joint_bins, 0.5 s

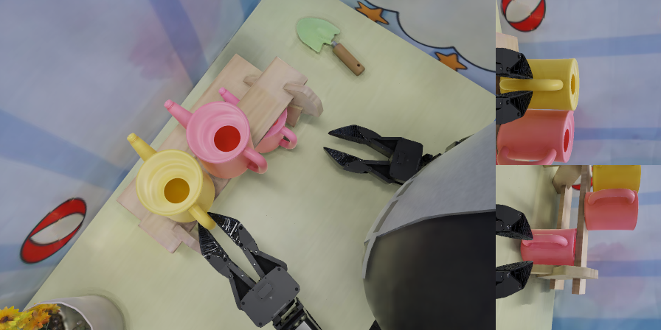R joints 34 -38 47 -94 5 -43 -40, 190 -98 80, 93 34 -12, 34 -94 0, 29. L joints 65 22 -10 -134 0 -22 16, 263 171 217, 98 -15 -9, -15 -99 0, 14. Camera 210 140 764, 11 -14 -98, -77 -64 0

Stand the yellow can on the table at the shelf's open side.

128 128 128 128 128 128 128 82 131 129 129 123 128 130 128 0
